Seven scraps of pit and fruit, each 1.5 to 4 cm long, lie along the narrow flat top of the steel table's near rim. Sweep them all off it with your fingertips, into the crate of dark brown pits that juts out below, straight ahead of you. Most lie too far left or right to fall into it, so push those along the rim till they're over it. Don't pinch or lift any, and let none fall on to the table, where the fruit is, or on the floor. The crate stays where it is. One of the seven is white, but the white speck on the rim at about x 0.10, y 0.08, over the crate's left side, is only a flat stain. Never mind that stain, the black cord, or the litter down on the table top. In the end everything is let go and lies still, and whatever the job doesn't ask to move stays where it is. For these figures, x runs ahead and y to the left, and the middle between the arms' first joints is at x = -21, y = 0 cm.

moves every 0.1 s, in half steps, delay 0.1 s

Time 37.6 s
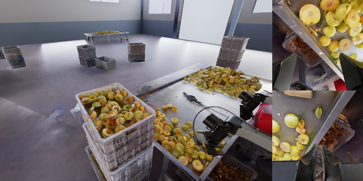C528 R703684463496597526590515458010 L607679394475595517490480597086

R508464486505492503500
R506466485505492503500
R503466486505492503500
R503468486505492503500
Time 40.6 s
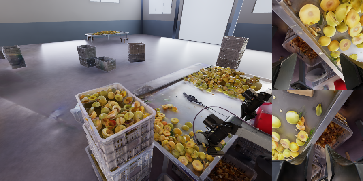C528 R704679461494596528591517462036 L607679394475595517490480597086

R500500500500500500539
R500500500500500500533
R500500500500500500515
hold
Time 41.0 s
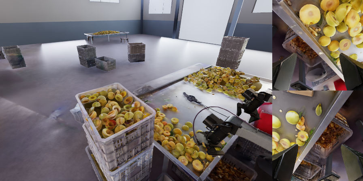C528 R704679461494596528591517462086 L607679394475595517490480597086

hold
hold
hold
hold
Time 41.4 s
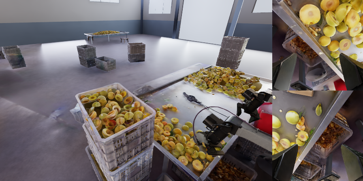C528 R704679461494596528591517462087 L607679394475595517490480597086

hold
hold
hold
hold
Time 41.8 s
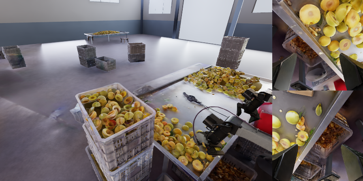C528 R704679461494596528591517462087 L607679394475595517490480597086

hold
hold
hold
hold
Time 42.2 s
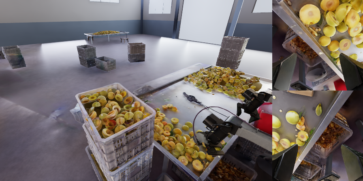C528 R704679461494596528591517462087 L607679394475595517490480597086

done
